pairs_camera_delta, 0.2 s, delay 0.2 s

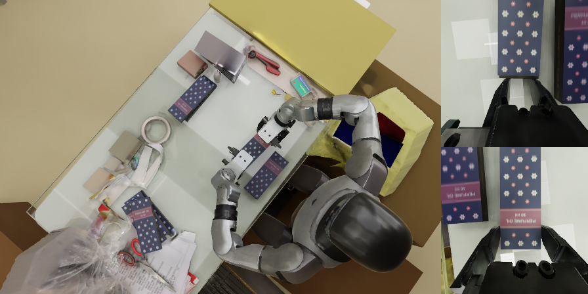R 155 -35 1130, -32 45 83, -70 -70 11, 61. L 52 72 1119, 30 -14 94, 71 69 -12, 30. Camera 1131, -1 -14 -99

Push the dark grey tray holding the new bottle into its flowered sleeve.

R: rotation rx=+0.1 ry=+0.1 rz=+0.1 grip=-3 | L: position x=+5 y=-9 z=-2 rotation rx=+0.8 ry=-0.1 rz=+0.6 grip=-1
